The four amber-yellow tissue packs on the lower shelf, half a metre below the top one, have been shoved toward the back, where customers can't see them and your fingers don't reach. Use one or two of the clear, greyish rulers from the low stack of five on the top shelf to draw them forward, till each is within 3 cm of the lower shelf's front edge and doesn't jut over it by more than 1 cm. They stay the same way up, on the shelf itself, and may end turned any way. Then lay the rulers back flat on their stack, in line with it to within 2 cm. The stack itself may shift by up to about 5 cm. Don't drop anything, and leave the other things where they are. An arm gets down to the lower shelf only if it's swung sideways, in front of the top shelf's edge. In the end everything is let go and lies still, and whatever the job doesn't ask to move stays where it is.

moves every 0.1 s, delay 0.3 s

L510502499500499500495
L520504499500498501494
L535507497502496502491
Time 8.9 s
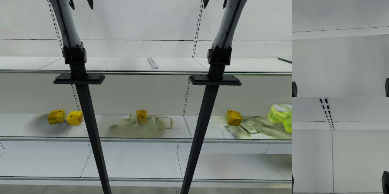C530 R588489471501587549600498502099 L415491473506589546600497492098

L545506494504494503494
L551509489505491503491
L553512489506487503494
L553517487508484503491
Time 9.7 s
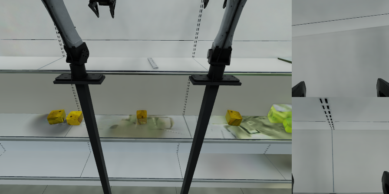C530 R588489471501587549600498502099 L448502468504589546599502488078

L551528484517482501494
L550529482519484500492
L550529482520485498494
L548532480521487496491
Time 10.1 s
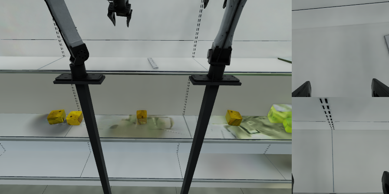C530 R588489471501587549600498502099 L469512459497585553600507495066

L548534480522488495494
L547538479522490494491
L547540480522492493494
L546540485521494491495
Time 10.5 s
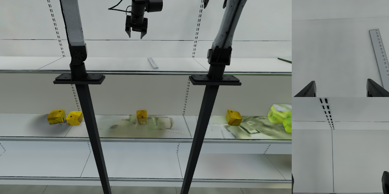C530 R588489471501587549600498502099 L488526450489576564599511503055

L547538489520495489500
L539533496516496490500
L534529501513498491500
L525518505509499492500
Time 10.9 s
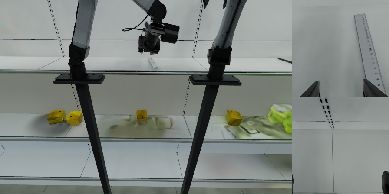C530 R588489471501587549600498502099 L502545442485564576599512509047

L520510506507500494500
L515500504505501496500
L512496503504501497500
L510494503504501497500
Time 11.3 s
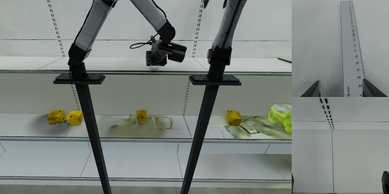C530 R588489471501587549600498502099 L510558441487557581599505513046

L510494503504501498500
L509494503504501498500
L509495502503500498500
L506495502503500498500
L503497501
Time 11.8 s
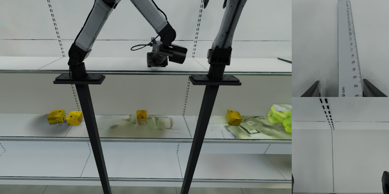C530 R588489471501587549600498502099 L511559441488556582599503513046

hold
hold
hold
hold
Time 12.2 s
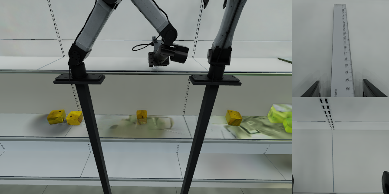C530 R588489471501587549600498502099 L513558442489554583599501513046

L502500495499501501500
L503500492
L503500493
L502501496
L500505499
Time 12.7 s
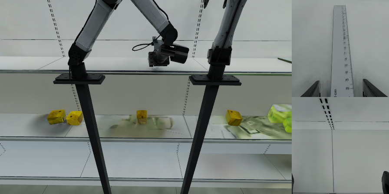C530 R588489471501587549600498502099 L513558442489554584599502512046

L499509499
L499509499
L499507499
L499504500
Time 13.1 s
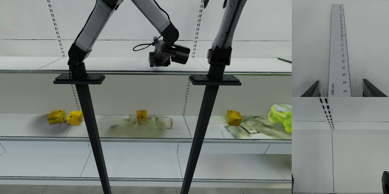C530 R588489471501587549600498502099 L514558440489554584599502512046

L499504499
L499504499499500499494
L499504499499500499494
L497503500
L496503500
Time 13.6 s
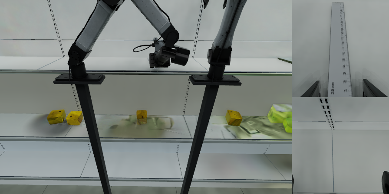C530 R588489471501587549600498502099 L514559440489554584599502512045

L496502500
L498501499
hold
hold
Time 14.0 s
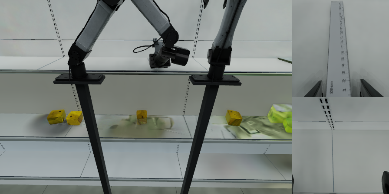C530 R588489471501587549600498502099 L514560440490554584599501512041

hold
hold
hold
L500499500500500500514
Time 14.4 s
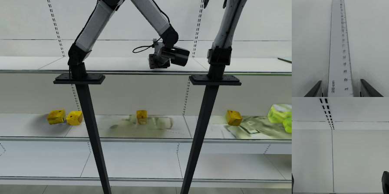C530 R588489471501587549600498502099 L514560440489554583599501512041

L500498500500500500514
L500498500500500500506
L500498500
L500499500
L500499500
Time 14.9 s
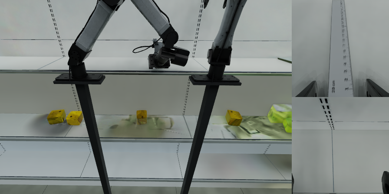C530 R588489471501587549600498502099 L514560440489554583599501512054

L501497500
L502496500
L503493500
L505491500
L505487500
L506484500
L506482500500500496500
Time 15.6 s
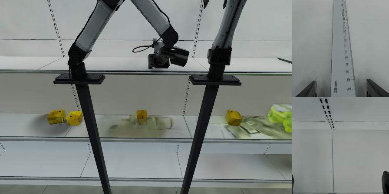C530 R588489471501587549600498502099 L513560440488554583599503512054

L507479500500500495500
L507482500500500495500
L508486500500500496500
L508496500500500496492
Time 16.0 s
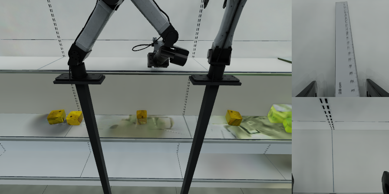C530 R588489471501587549600498502099 L512558440487554583599505512054

L508504500500500496492
L507508500500500496500
L505511500
L502511500
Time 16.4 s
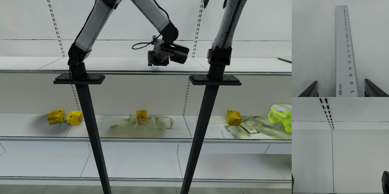C530 R588489471501587549600498502099 L512557440488554583599504512048

L499510500
L498510500
L498509500
L499509500500501502494
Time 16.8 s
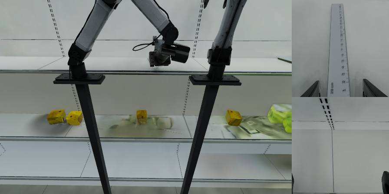C530 R588489471501587549600498502099 L514557440490555583599499512047

L499509500500500502494
L498507500500500503500
L500505500
hold
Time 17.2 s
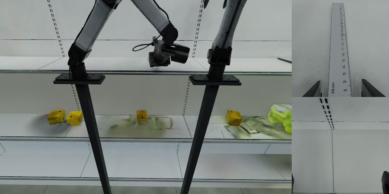C530 R588489471501587549600498502099 L514558440490555583599500512042

hold
hold
hold
L502499500
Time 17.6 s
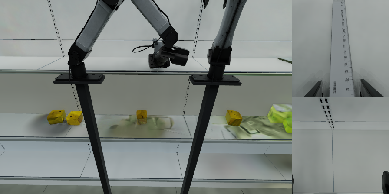C530 R588489471501587549600498502099 L514560440489554583599502512041

L502499500
L502498500
L502498500
L501498500
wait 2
L500499500500500500476
L500499500500500500476
L500499500500500500489
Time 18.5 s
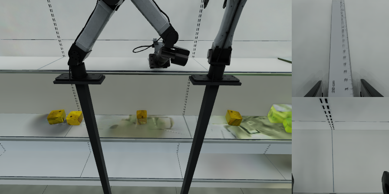C530 R588489471501587549600498502099 L514560440489554583599502512041

L501499500500500499492
L501499500500500499492
L500499500500500500492
hold
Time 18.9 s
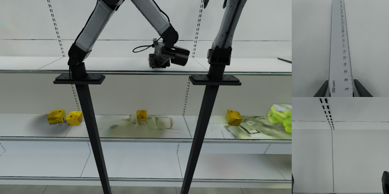C530 R588489471501587549600498502099 L514560440489554583599502512026

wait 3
L501496500
L502492500
L502486500
L501481499
L498470495
L497458491499499495490
L487443492496494490490
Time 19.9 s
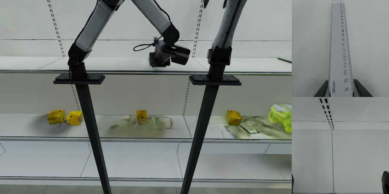C530 R588489471501587549600498502099 L514558440488554583599504512026

L477434495494489487490
R490504499501500500493 L460438504490483484490
R479509497502500499493 L450447511488479482490
R462517492503500499489 L436459518486475483490
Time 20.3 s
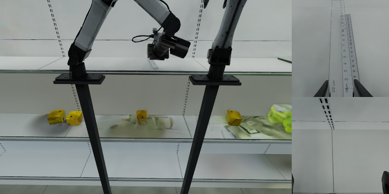C530 R588489471501587549600498502098 L509546438484555582599508513026

R452520487506502499493 L426471520484474486490
R447526483508504499490 L423481517484473487490
R448531482508506499493 L421485514484473488490
R451536481509508500489 L420490510485473487490
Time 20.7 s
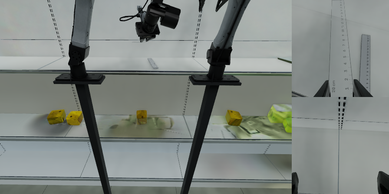C530 R579493471499586550600496508087 L494526442479567571594494533026

R453537482510509500492 L420493507485474487490
R456539479512510501489 L420495502486474488490
R457540479514510502493 L420497498486475489490
R460541477516510503490 L425501493487477489490
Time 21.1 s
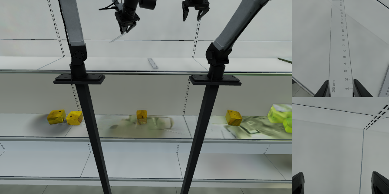C530 R556505464496582557599494516073 L469517449472580553577486562026

R461541477518510504493 L430503489488478489490
R463544476519509504489 L444505486489483491490
R465546476519508505492 L457507485491488493490
R470546477519507506491 L472508487492493495490
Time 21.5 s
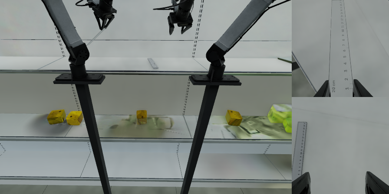C530 R536521455493575566598493518060 L442513452469589535549483586026

R472546479519506507495 L480508489493496496490
R480541488516505506500 L490507491495499497490
R486535495514505505500 L495507493496501498490
R494522502510504503500 L498507493497501499490
